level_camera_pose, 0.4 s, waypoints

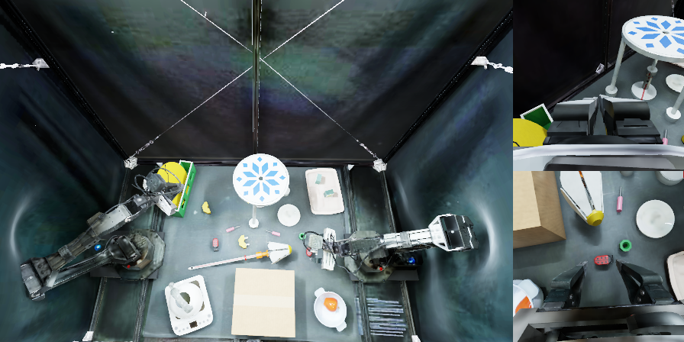R 236 1192 215, -53 84 9, 17 0 98, 56. L -265 981 407, 65 45 62, 70 -1 -72, 0. Camera 1250, 1 90 43, 100 -1 0
R559798304447584509517500598056 L434745352565545562570499428000

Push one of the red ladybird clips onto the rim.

R559802303447585509516500599056 L435745353564546561570499428000
